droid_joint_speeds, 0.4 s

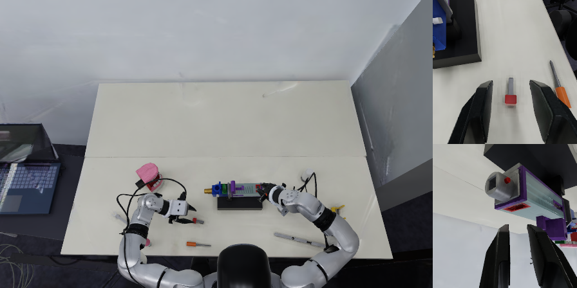R joints -62 -67 38 -18 -89 -62 9, 321 -89 149, 51 42 -75, -69 72 -7, 16. L joints -44 74 -50 15 -42 -17 -79, 242 149 91, -13 -78 -61, -98 18 -3, 35. Camera -9 57 1138, 45 0 -89, -2 -100 -1

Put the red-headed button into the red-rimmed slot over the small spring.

[0.00, 0.00, 0.00, 0.00, 0.00, 0.00, 0.00, 0.81, -0.02, -0.12, -0.06, 0.22, 0.23, -0.11, -0.01, 0.56]
